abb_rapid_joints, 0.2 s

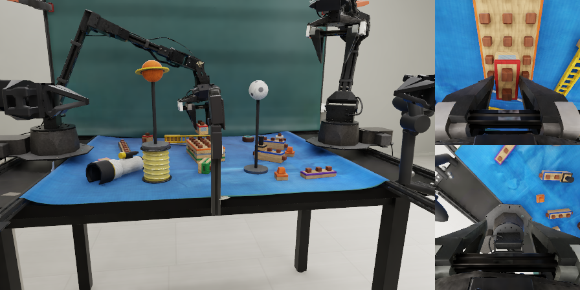R joints 50 -28 14 0 104 0, -152 -344 322, 0 0 -100, 64 76 0, 55. L joints 9 24 -4 0 67 91, 77 10 101, 0 -5 -100, -15 99 -5, 31. Camera -979 107 274, 96 -14 -22, -15 -99 0
T_ROB_R: MoveAbsJ [49.9,-28.3,14.0,0.1,104.3,0.1], vmax, fine, tool0;
T_ROB_R: g_MoveTo 55.5;
T_ROB_L: MoveAbsJ [9.4,24.3,-3.5,-0.4,66.7,90.7], vmax, fine, tool0;
T_ROB_L: g_MoveTo 30.8;

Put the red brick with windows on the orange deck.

T_ROB_R: g_MoveTo 56.3;
T_ROB_L: MoveAbsJ [9.7,25.3,-4.0,-0.4,67.3,90.9], vmax, fine, tool0;
T_ROB_L: g_MoveTo 20.1;
